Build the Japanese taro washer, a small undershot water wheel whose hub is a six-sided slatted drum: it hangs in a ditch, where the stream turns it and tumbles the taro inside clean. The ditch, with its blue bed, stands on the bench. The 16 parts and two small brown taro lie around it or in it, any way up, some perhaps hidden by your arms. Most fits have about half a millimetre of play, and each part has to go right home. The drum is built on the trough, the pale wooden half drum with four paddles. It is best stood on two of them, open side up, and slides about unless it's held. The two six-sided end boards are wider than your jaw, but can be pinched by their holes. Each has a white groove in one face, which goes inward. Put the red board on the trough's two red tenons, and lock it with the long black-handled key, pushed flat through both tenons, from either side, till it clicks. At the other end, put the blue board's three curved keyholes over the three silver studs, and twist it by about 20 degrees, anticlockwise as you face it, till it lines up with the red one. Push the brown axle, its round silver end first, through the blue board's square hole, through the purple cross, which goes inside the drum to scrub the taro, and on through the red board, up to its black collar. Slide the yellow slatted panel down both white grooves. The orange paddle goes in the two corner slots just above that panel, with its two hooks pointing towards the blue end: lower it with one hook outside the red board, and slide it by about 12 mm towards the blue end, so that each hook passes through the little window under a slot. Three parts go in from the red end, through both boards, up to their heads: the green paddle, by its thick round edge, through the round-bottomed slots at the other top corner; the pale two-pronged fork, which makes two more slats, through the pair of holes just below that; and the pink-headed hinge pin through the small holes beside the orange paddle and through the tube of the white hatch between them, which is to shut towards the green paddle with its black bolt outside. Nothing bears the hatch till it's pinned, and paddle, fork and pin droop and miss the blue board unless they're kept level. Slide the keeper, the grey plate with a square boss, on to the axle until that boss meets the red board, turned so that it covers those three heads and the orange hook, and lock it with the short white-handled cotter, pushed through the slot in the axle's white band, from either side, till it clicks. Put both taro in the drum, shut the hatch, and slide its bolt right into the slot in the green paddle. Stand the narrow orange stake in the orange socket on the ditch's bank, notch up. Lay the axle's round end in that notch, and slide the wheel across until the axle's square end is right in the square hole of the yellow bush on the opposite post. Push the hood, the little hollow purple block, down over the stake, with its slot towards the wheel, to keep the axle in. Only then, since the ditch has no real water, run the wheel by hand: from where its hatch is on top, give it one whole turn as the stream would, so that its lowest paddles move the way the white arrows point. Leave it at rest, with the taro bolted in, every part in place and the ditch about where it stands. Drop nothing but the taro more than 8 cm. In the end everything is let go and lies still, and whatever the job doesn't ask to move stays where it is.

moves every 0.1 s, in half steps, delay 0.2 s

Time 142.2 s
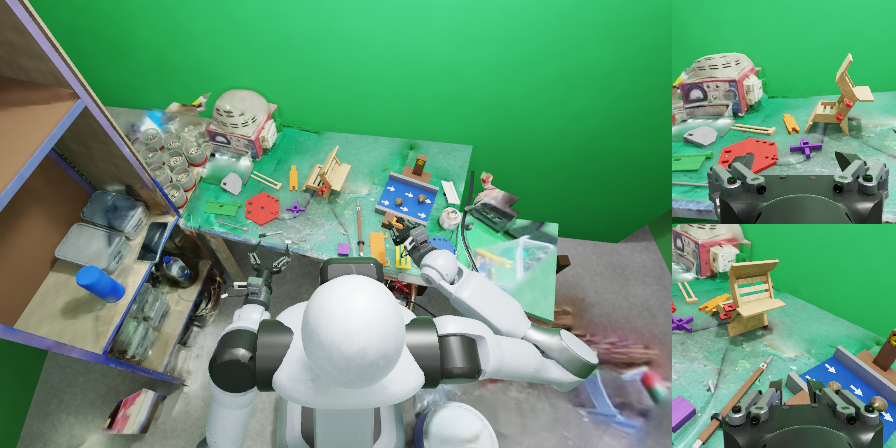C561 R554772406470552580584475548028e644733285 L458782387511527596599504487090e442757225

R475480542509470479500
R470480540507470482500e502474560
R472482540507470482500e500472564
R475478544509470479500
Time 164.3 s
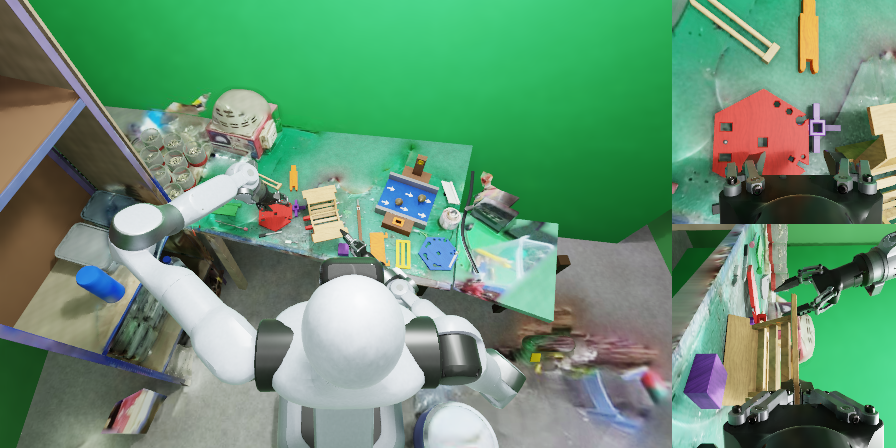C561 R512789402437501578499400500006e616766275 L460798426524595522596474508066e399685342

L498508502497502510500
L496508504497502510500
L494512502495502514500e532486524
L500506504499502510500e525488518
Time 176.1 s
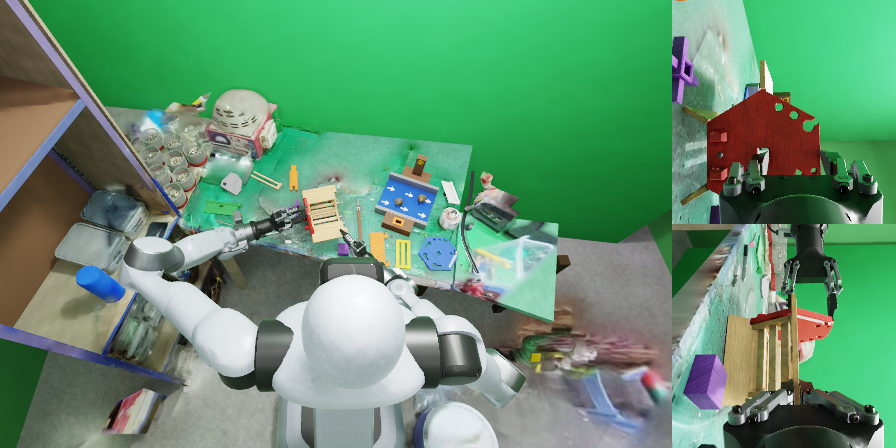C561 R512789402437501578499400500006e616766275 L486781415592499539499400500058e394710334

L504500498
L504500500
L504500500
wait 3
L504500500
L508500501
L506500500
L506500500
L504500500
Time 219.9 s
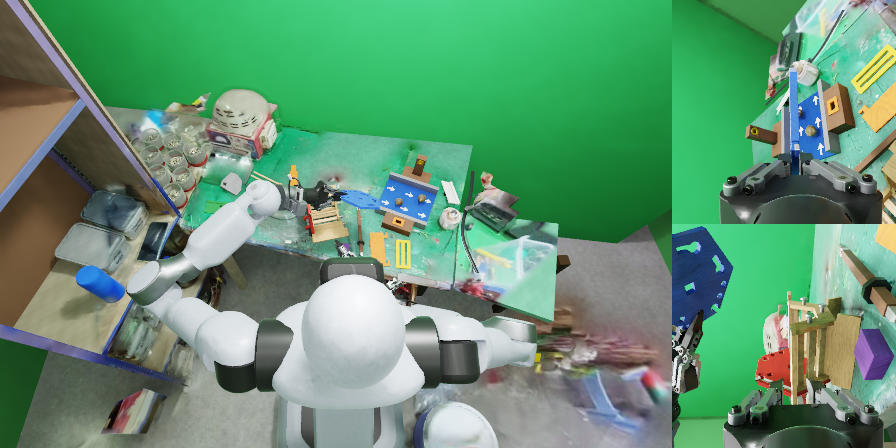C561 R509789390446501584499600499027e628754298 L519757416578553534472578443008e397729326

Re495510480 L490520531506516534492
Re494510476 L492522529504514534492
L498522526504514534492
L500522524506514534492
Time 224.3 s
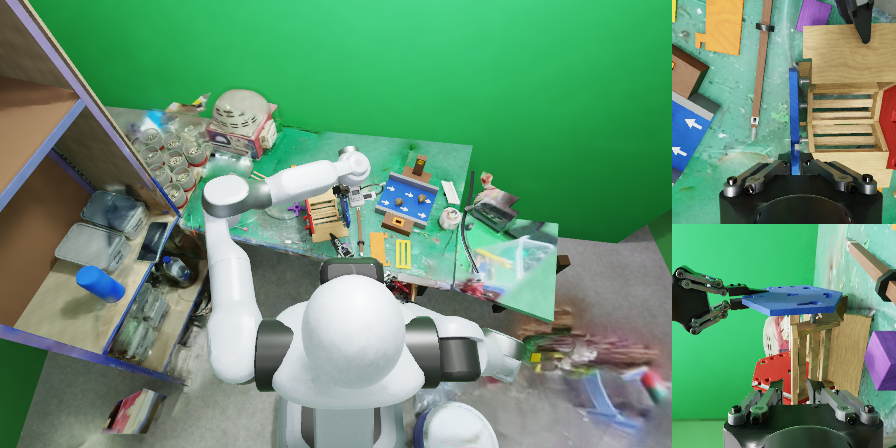C561 R504789397446500584500600500027e620763290 L516781428493595529402500478008e441692366

R493498514
R497498510502500500474
R498498506502500498474
R500498502502500500485
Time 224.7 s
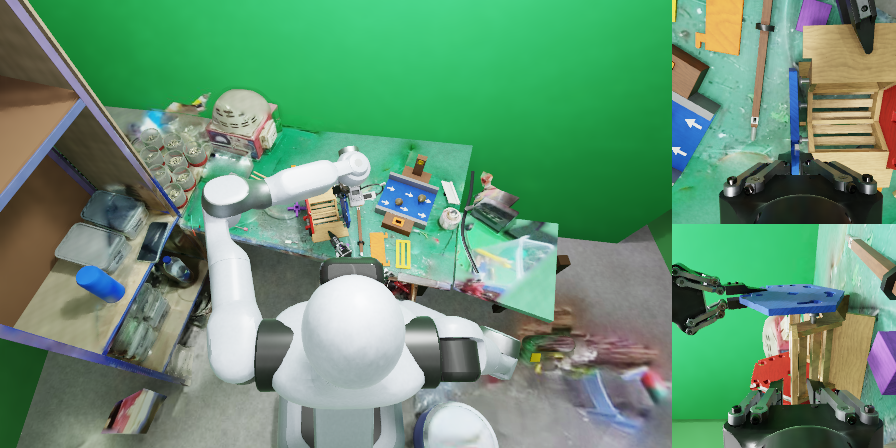C561 R503789399446500584500600500016e618764292 L516781428493595529402500478008e441692366

R502500502500502500496
R502500502500502500495
R500500500500500500495
hold
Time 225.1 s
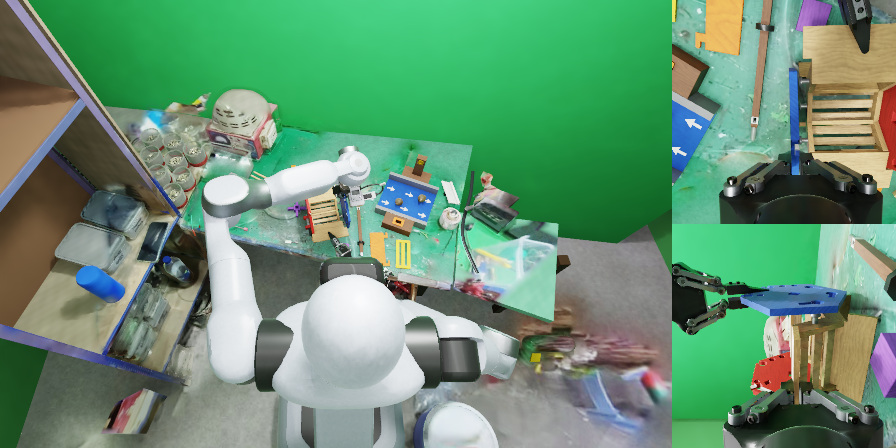C561 R502789399446499584500600501006e618764292 L516781428493595529402500478008e441692366

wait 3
L496498498
L492496495
L488498493
L486500493e490476497
L484502495e492472497
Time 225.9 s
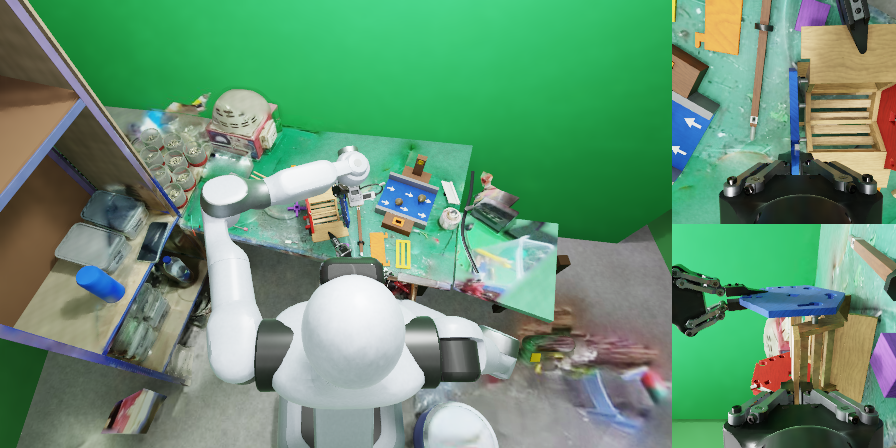C561 R502789399446499584500600501006e618764292 L515781428493595529402500478008e440690366

L480500499500502504492
L482502497
L488500499
L492500499
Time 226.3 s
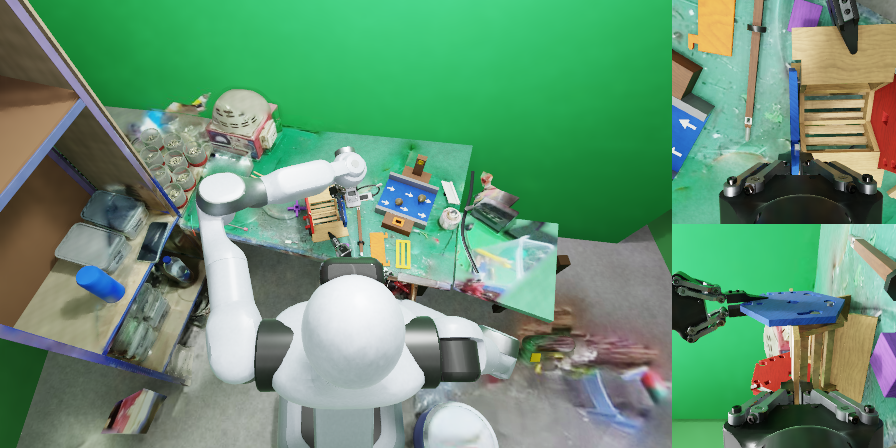C561 R502789399446499584500600501006e618764292 L514781427493595529402499479008e439688365

L494500500
L494500500
L494500498
L494500498
L494500500
hold
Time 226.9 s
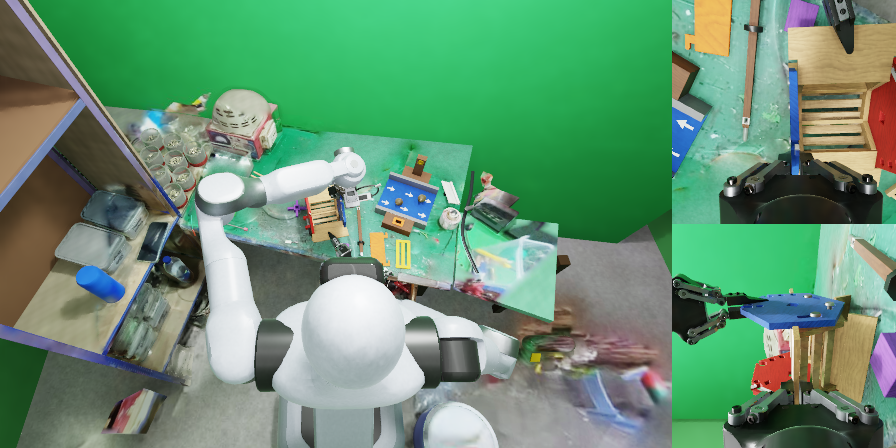C561 R502789399446499584500600501006e618764292 L513781427493595529402499479008e439687365

hold
L498500498504498502492
L498500498506498502492
L500500496508500501492
L500500496508500501492
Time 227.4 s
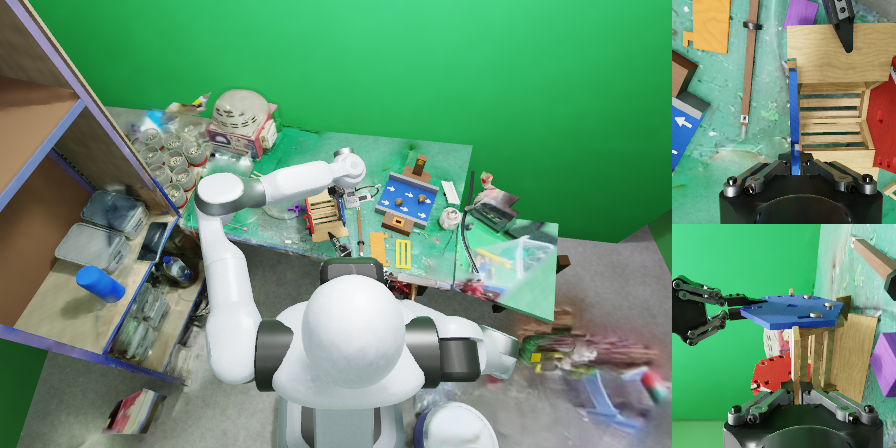C561 R502789399446499584500600501006e618764292 L512781427492595531402499478008e438687365

L500500496508500503492e504478500
L500498498508500503492e506476500
L500498498508500503492
L500498498510500501492
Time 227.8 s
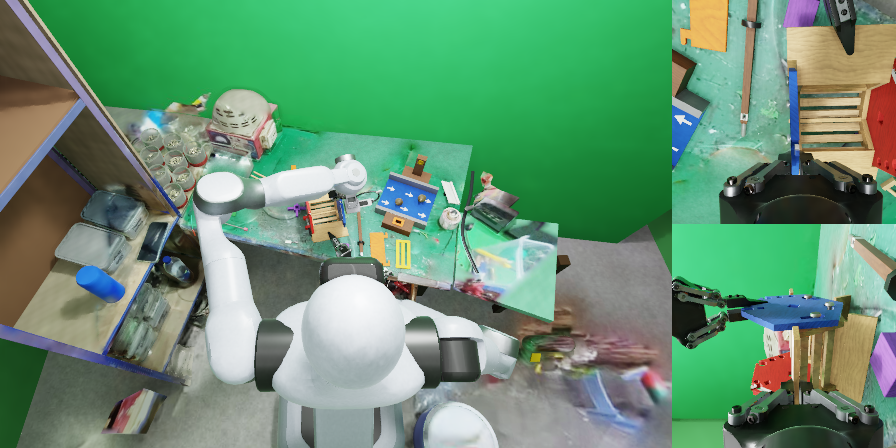C561 R502789399446499584500600501006e618764292 L512781427491593536402499478008e438685365

L500498498510500501492
L500498496508500501492
L500498498508500501492
L500500498508500501492e508484499
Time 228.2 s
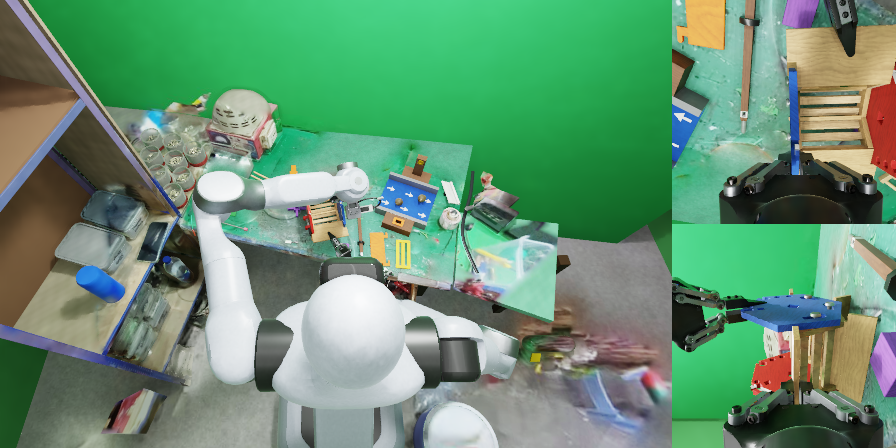C561 R502789399446499584500600501006e618764292 L513780426490590541402499478008e439684365

Le508484499
hold
hold
hold
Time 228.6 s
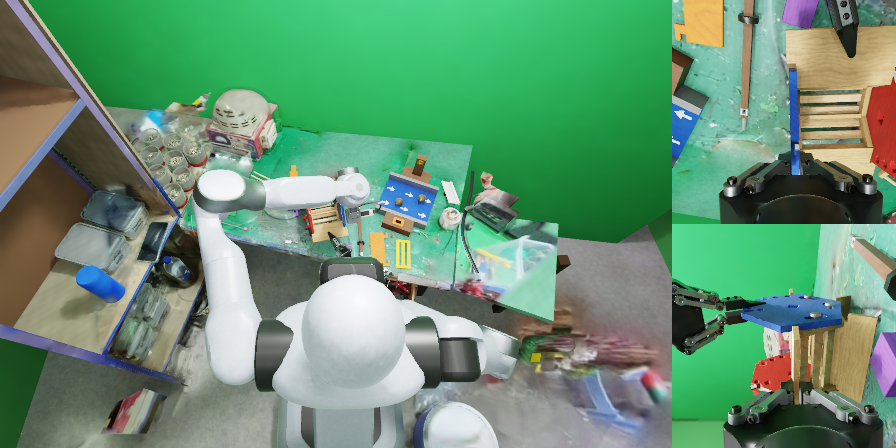C561 R502789399446499584500600501006e618764292 L513780426489589545402499479008e439682365

hold
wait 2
L500498498506500502492
L500498496510500503492
L500498496512500505492
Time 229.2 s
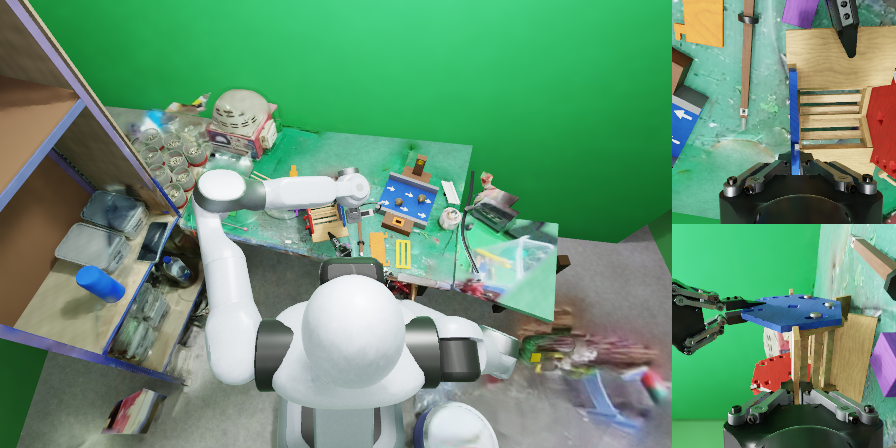C561 R502789399446499584500600501006e618764292 L513780426489588546402499478008e440681365

L500498494514500505492
L500498494514500503492
L500498494514500503492
L502498494514500505492
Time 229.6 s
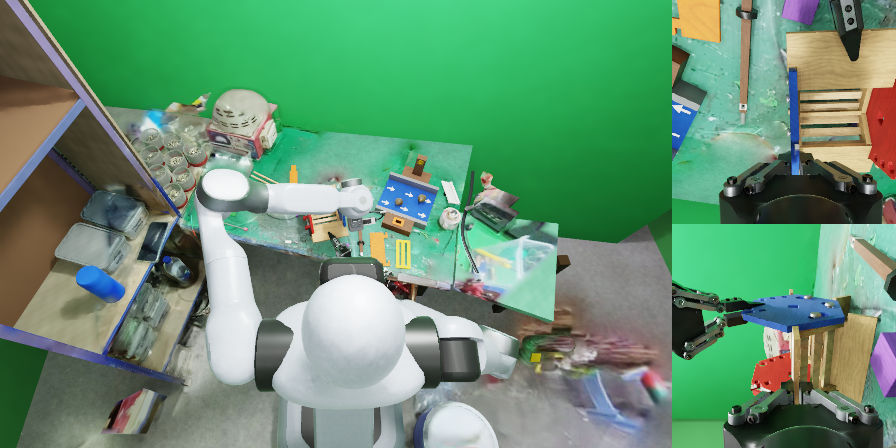C561 R502789399446499584500600501006e618764292 L513780425486583555403499478008e441681365

L502498494512502505492
L500498494512502503492
L500498494512500503492
L500500496506500502492
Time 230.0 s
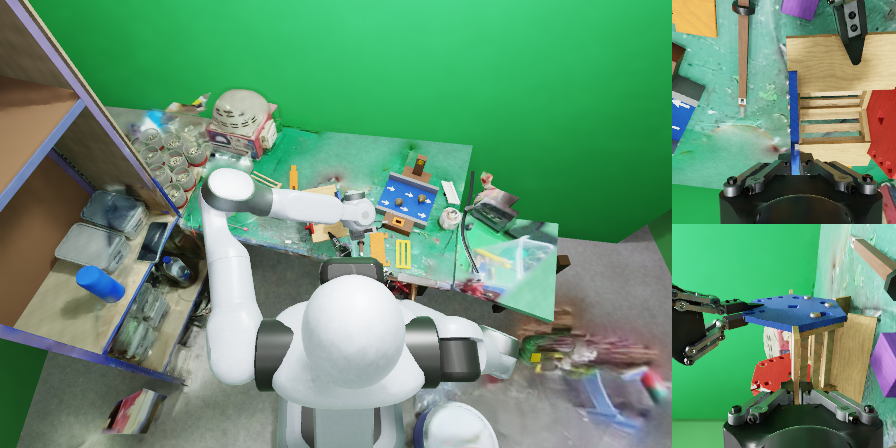C561 R502789399446499584500600501006e618764292 L513779424485576563403499478008e444681366

hold
hold
hold
hold
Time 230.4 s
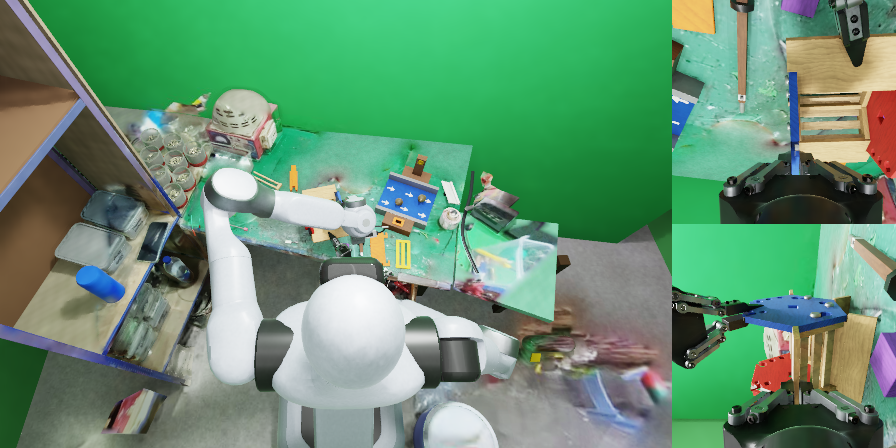C561 R502789399446499584500600501006e618764292 L513779424484574565403499477008e445681366

hold
L502500498500500500514
L502500498500500500508
L502500500500500500506
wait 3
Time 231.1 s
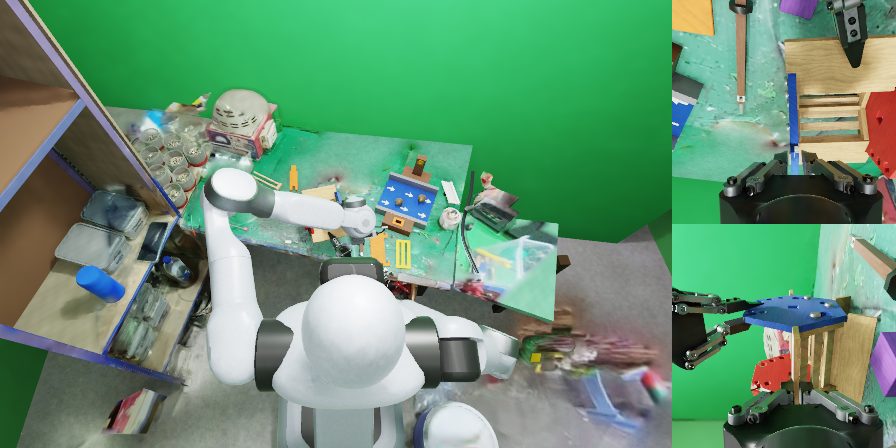C561 R502789399446499584500600501006e618764292 L513779423484574565403498477016e445680366

L503488492
L505476482
L510458467
L511450457
L502456466
L491468479502502498500
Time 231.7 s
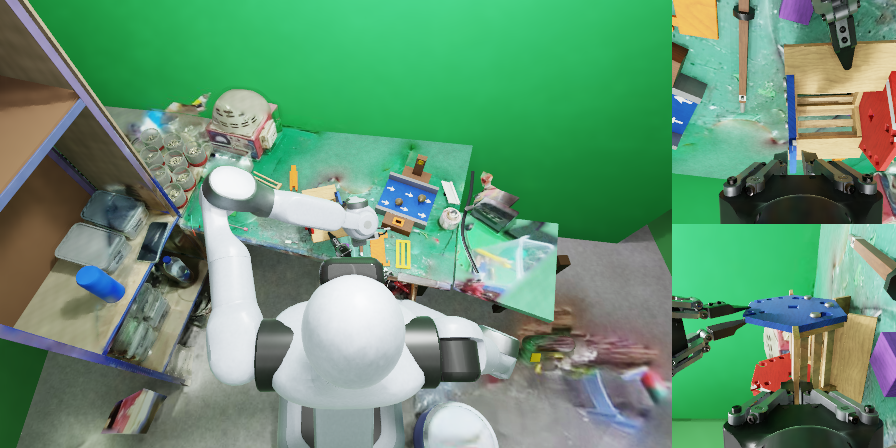C561 R502789399446499584500600501006e618764292 L514772418483574565403498477016e443677365

L459478493502504496500
L440482500502506496500e428466470
L426482503502506496500e419464461
L428482501502506496500
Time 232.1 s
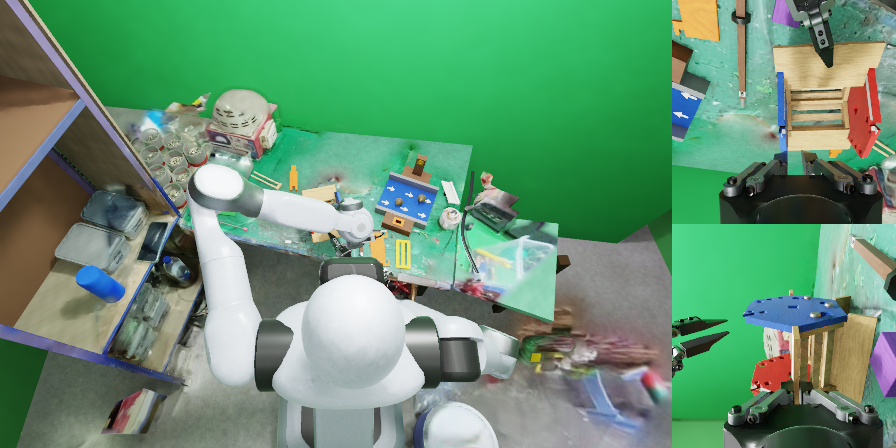C561 R502789399446499584500600501006e618764292 L509768415486574566402500479016e437672362

L428484501502506496500
L430486500502508496500
L428486501504506496500
L432488500502506496500
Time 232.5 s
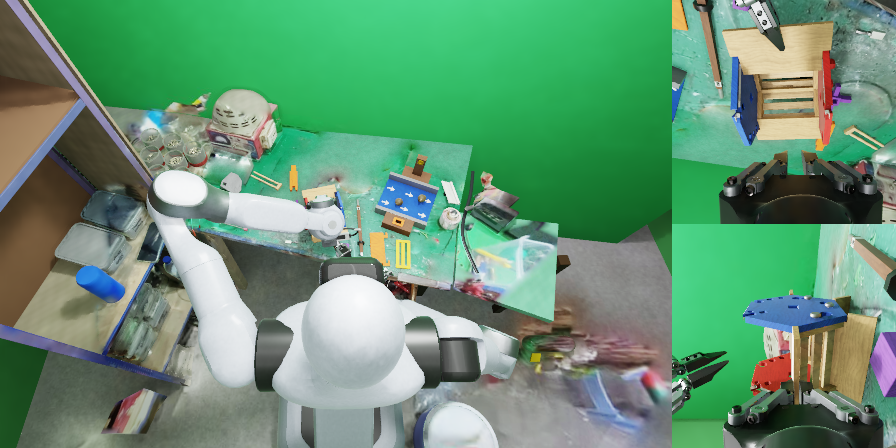C561 R502789399446499584500600501006e618764292 L493764416493574567401504485016e418668352

L434502502502508496500
L430512506504508496500
L440520500
L448532503502506500500
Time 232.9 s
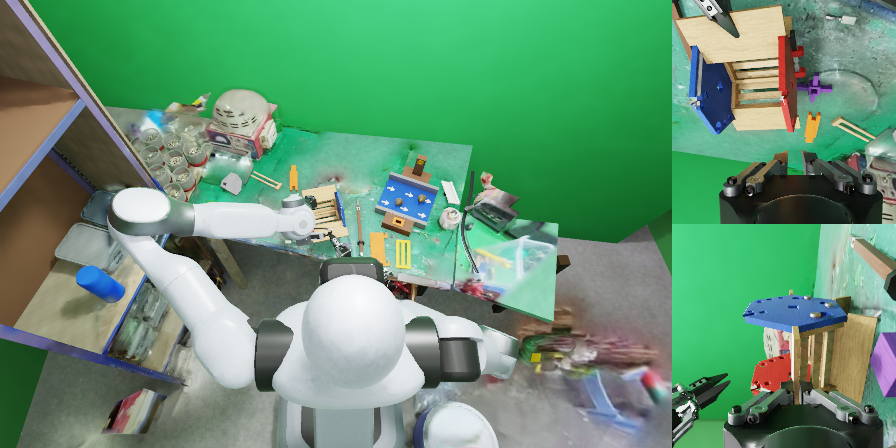C561 R502789399446499584500600501006e618764292 L479763418499572569401507490016e403669341

L452542507504510500500e458534463
L450548501e464534468
L466556504500504502500
L480564507502508504500
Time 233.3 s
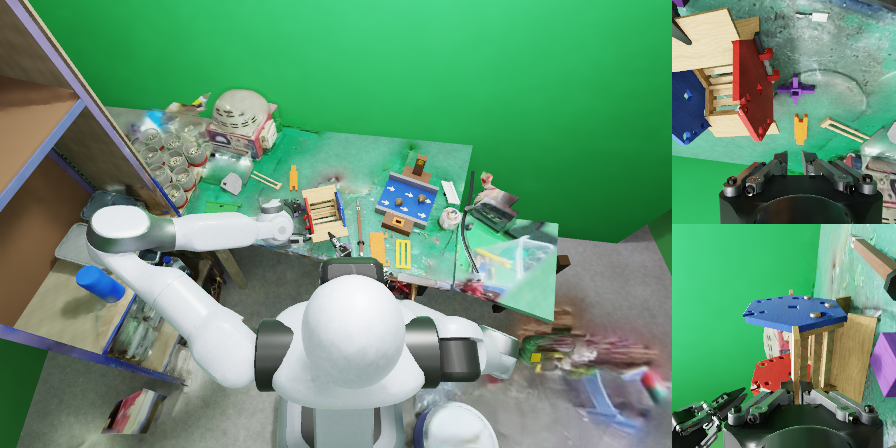C561 R502789399446499584500600501006e618764292 L471769418502571571400508495016e396673334

L480558501
L492556503498502502500
L506564508500504504500
L508574505498506506500
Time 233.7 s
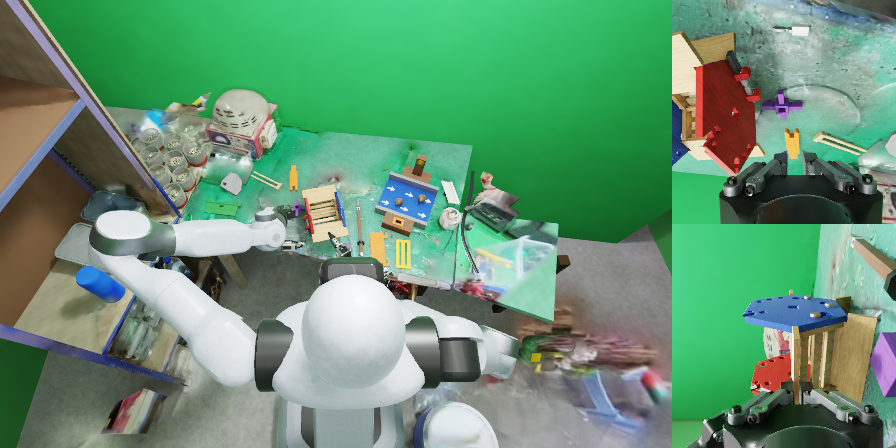C561 R502789399446499584500600501006e618764292 L467781420503570571400506499016e395679335

L508568503498506506500e518540529
L504556506e513540521
L504546504500502502500
L506534506
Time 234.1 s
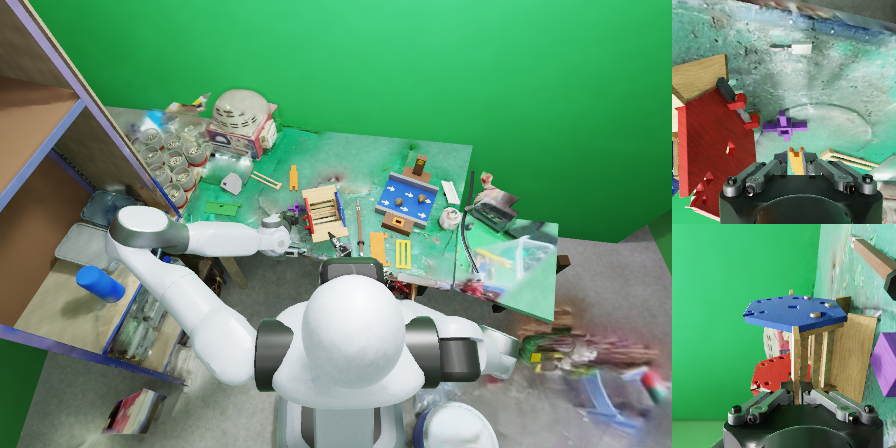C561 R502789399446499584500600501006e618764292 L469794421503571571400502502016e399684341

L504530504500502502500
L502520502
L502516500
L504514502500502502500
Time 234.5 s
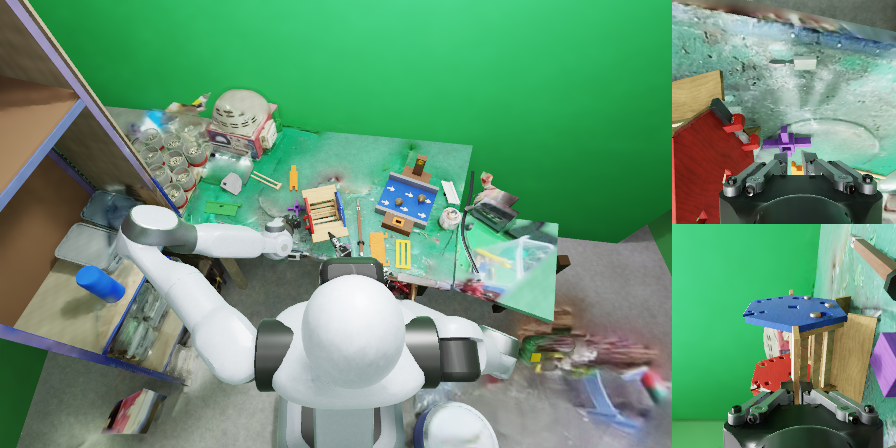C561 R502789399446499584500600501006e618764292 L469800421503571571400501503016e401688344

L504516502
L502516502
L502516502
L502516502500502502500
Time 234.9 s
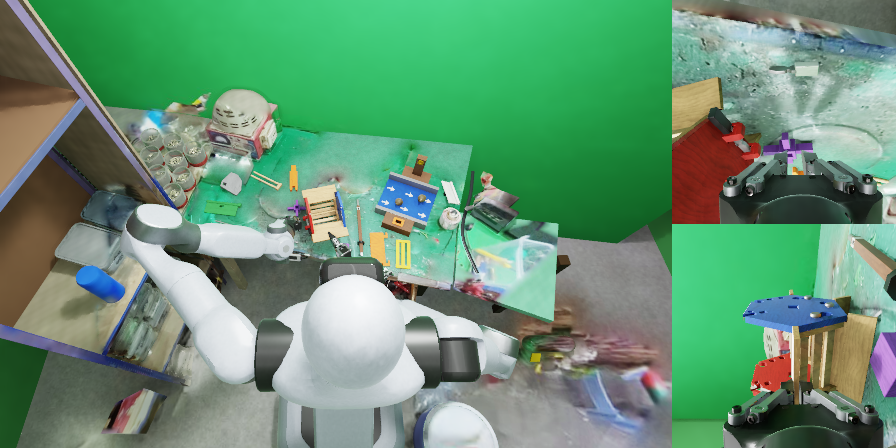C561 R502789399446499584500600501006e618764292 L470803422503571571400500504016e403689345

L502510502
L502504500
hold
hold
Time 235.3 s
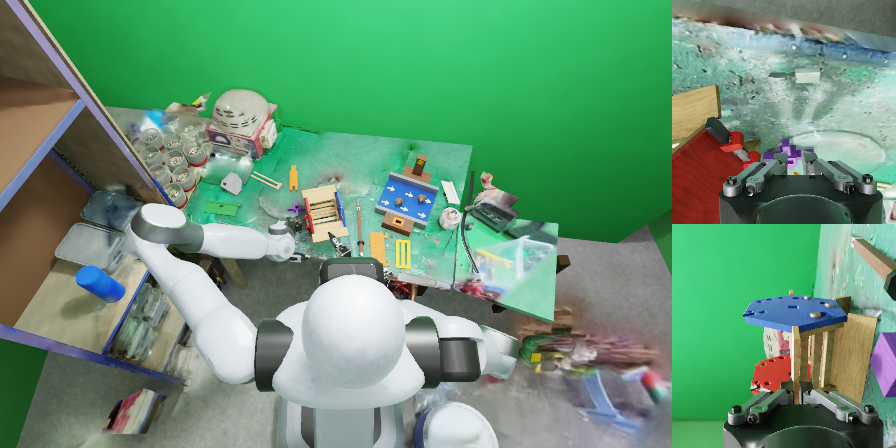C561 R502789399446499584500600501006e618764292 L470805422503571571400499504016e404690346

R500500500500500500519 L500500500498496496500
R500500500500500500519 L500498502494492492500
R500500500500500500516 L496494506487484485500
R500500500500500500505 L495492508485478481500
L495486514485476479500
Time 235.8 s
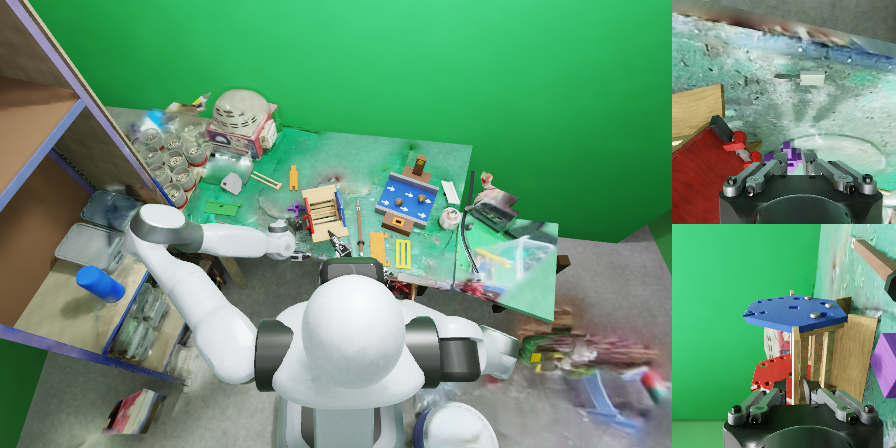C561 R502789399446499584500600501023e618764292 L470805421503575566400505498016e403691345

L497488512483476479500
R509500483 L493488512483476479500
R518500469 L495488512483476479500
R527500450 L493490512483476479500
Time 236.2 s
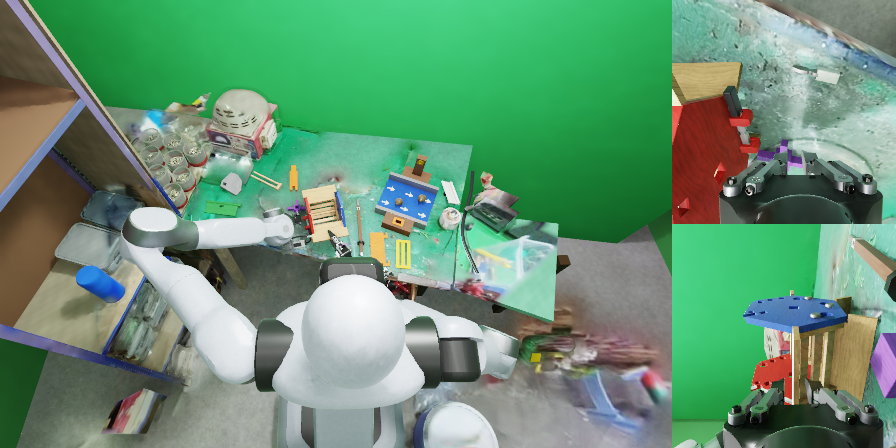C561 R503789399446499584500600501024e619763291 L470804422504583556404518479016e400691343

R532498440500500498500e531478448 L495490512483476479500
R525500454501498492500e528478460 L493492510483474479500
R517496477501496488500 L493490510483474479500
R518494493501494478500 L491492511483476481500
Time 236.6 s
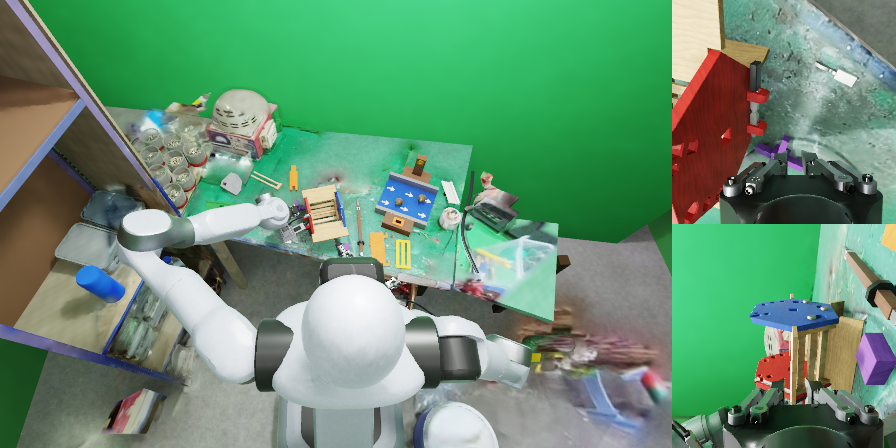C561 R509789390446500584502600502024e624759286 L469802423508588546412527462016e399691342

R516494495500490470500 L489492513483476481500
R514496497496488468500 L491492511481474479500e494518492
R512502499490488467500e533460516 L489492511481474479500e494520492
R510502499490488467500e527464518 L491494511483476479500
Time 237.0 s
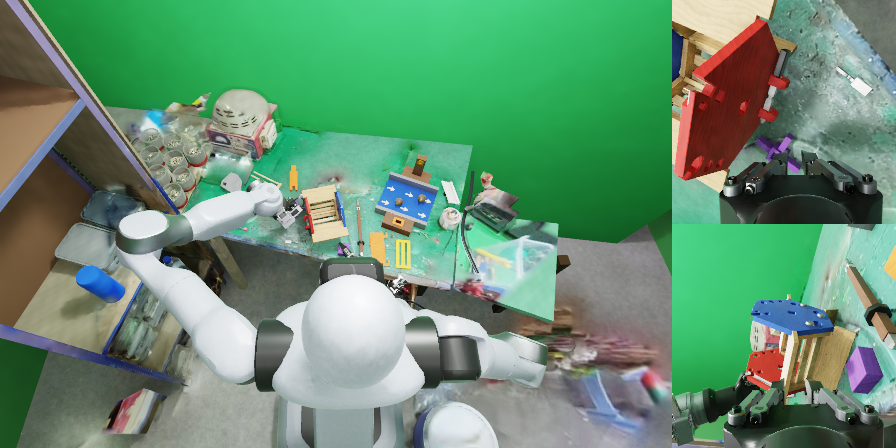C561 R513790388443511582521598501024e631752286 L469801424514593535424533443016e398693341

R512498505492490466500 L489494511483476481500
R514500505490490467500 L487496511481474481500
R510502501490488467500 L489496513481476479500
R512502501490488467500 L489500515481478477500
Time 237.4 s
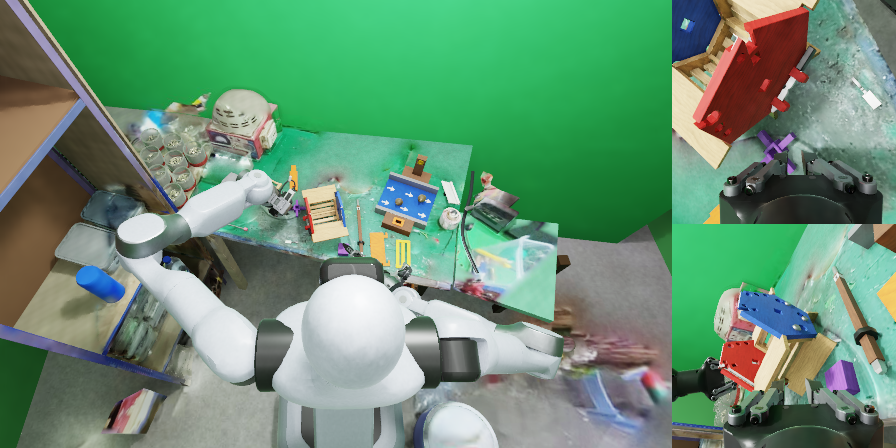C561 R517793389444536574548587495024e638744292 L468799425524594524444534425016e397696340

R512502501490488467500 L487502515481476479500
R512502503490488467500 L485506515481476479500
R512502503490488467500 L487506515481478477500
R512504503490490467500 L483508515481478477500
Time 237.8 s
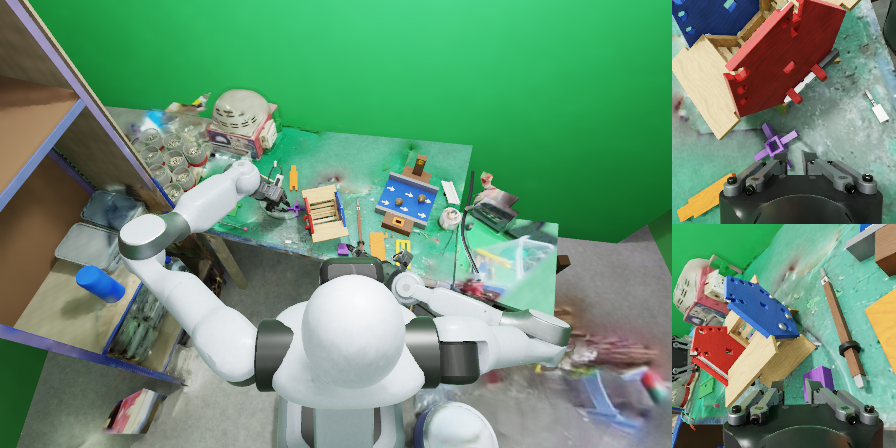C561 R521796389450556566570571493024e639740299 L467799427537592515462530412016e398699340

R510504503490490467500 L481508517481480477500
R508504501490488467500 L481512517481480477500
R510504503490488467500 L479514519481478477500
R510506503490488467500e467520548 L479514517479480477500
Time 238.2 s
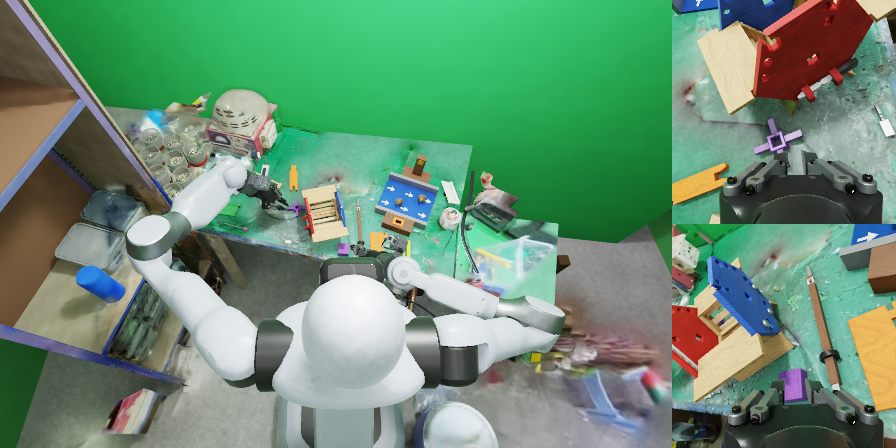C561 R525798389462573557586550493024e636740308 L465801430551586508480521404016e401704342

R512506505490488467500e461520551 L479514519479480477500
R512504507490490469500 L481514519481480479500e529546514
R513504509490492471500 L481514515485482481500e527542510
R506506506493494480500 L487508513489486487500
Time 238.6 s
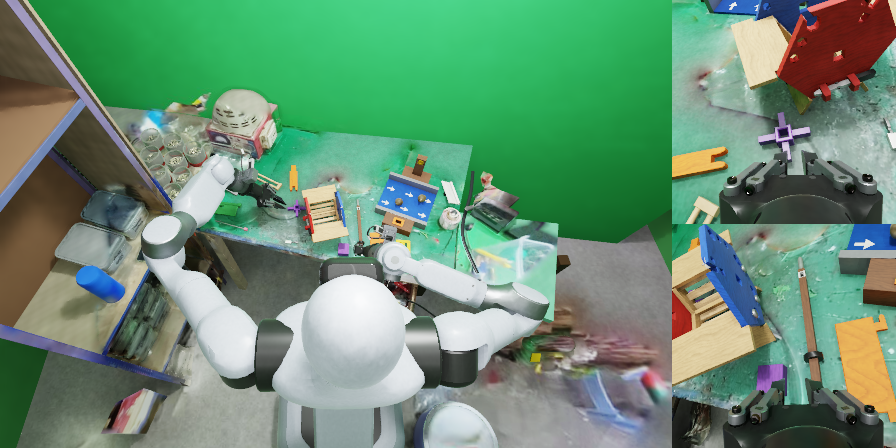C561 R529800390478585548596527497024e630743318 L462803432564577503495508400016e405711345

R506504506495494482500 L489508509494492492500
R512508501492492476500 L495502508494494492500
R506506502493492478500e477478554 L494504504494494492500
R504504504495494482500e485468551 L494502504498496496500
